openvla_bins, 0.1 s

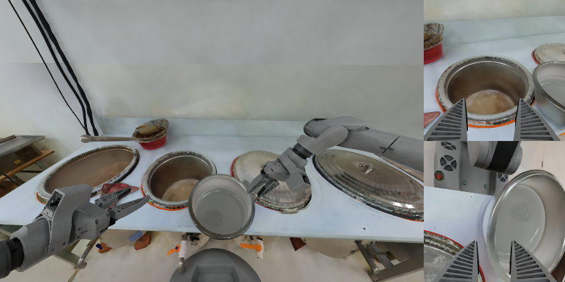R 187 224 522, -48 75 46, -88 -37 -31, 53. L -277 200 440, 30 1 95, 93 19 -30, 84. Base. Camera 605, 0 -84 -55

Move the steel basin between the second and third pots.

125 138 130 127 130 129 114 128 128 128 128 128 128 183 128 128 128
